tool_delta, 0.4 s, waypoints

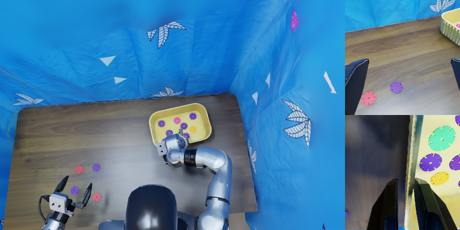R 33 1032 223, 23 96 17, -22 -12 97, 13. L -332 911 67, 29 27 92, 96 -2 -29, 82. Camera 1091, -1 95 32, 100 1 0

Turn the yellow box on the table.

R500503500498500500487
